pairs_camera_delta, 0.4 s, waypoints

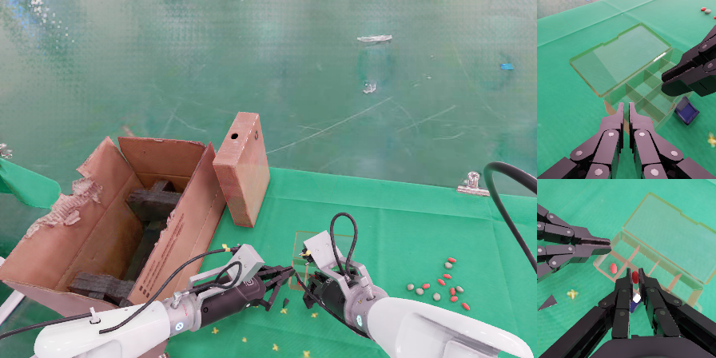R 101 213 703, -18 10 98, 89 -41 20, 8. L 46 207 728, 76 -9 64, 57 57 -59, 4. Camera 725, -12 -65 -75

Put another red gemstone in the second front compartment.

R: position x=-8 y=+2 z=+5 rotation rx=+0.8 ry=-0.9 rz=-0.1 grip=+15 | L: position x=-1 y=+6 z=+3 rotation rx=-0.4 ry=-0.4 rz=+0.5 grip=-1
